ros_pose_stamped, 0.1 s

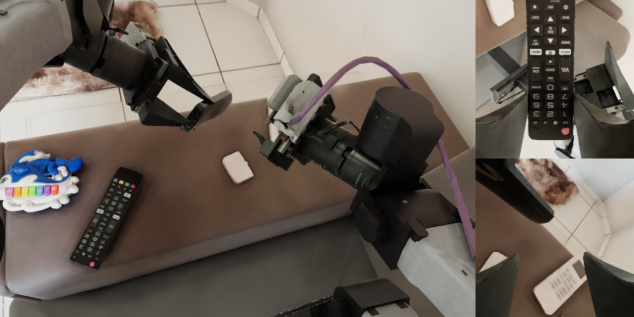R 311 -191 163, 85 45 -29, 53 -69 49, 68. L 343 -80 167, -20 -79 -58, 30 -61 73, 46. Camera 68 5 578, 39 -26 -88, -30 -94 15
right_pose: {position: {x: 0.3105, y: -0.1910, z: 0.1634}, orientation: {x: 0.699, y: 0.393, z: 0.597, w: 0.016}}
right_gripper: {position: 0.0675}
left_pose: {position: {x: 0.3429, y: -0.0796, z: 0.1673}, orientation: {x: 0.884, y: 0.096, z: -0.157, w: 0.429}}
left_gripper: {position: 0.0461}

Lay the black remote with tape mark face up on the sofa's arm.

right_pose: {position: {x: 0.3127, y: -0.2076, z: 0.1839}, orientation: {x: 0.755, y: 0.301, z: 0.581, w: 0.030}}
right_gripper: {position: 0.0680}
left_pose: {position: {x: 0.3330, y: -0.0749, z: 0.1660}, orientation: {x: 0.922, y: 0.030, z: -0.050, w: 0.383}}
left_gripper: {position: 0.0300}
